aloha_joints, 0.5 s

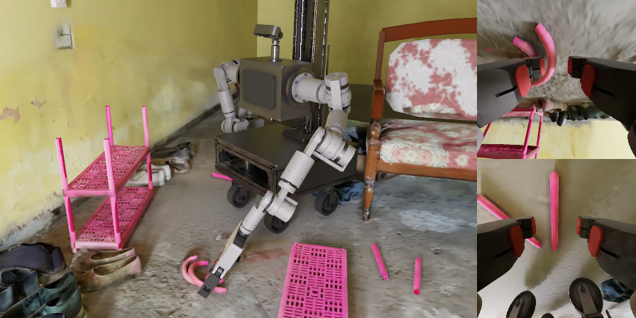R joints -104 94 -98 -112 7 125 -60, -225 -513 96, -1 1 -100, -94 34 2, 106. L joints 14 52 50 -51 1 -27 91, 597 371 41, 34 -36 -87, 75 66 2, 67. Camera 1239 1547 1042, -52 -78 -34, -83 56 0
[0.252, 0.912, 0.879, -0.888, 0.010, -0.475, 1.589, 0.63, -1.815, 1.642, -1.705, -1.950, 0.115, 2.173, -1.045, 1.00]

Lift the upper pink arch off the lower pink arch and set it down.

[0.269, 0.924, 0.874, -0.857, -0.002, -0.489, 1.599, 0.62, -1.812, 1.641, -1.707, -1.945, 0.114, 2.172, -1.044, 1.00]
